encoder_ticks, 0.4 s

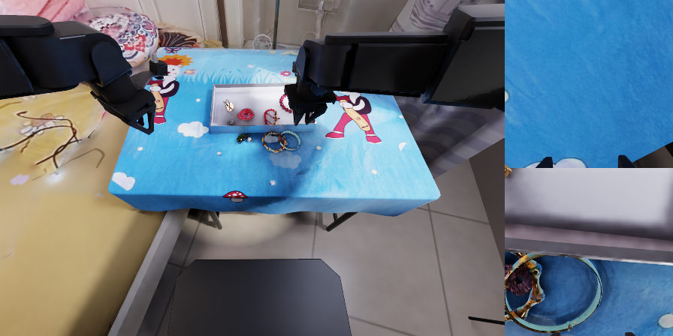R joints -77 24 96 -90 -96 -57 68, 583 -104 75, 0 0 -100, 15 -99 0, 26. L joints 87 -54 -104 106 88 18 -73, 523 262 123, 1 0 -100, -57 -82 0, 29. Torso joints 160. Base. Camera 217 26 469, 50 -1 -87, -1 -100 0
1172,2323,3144,1022,955,1397,2827,26,3034,1436,862,3248,3054,2247,1215,29,160,0,0,2048

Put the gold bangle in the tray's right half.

1172,2323,3151,1022,931,1397,2811,27,3034,1436,862,3248,3054,2247,1215,30,160,0,0,2048
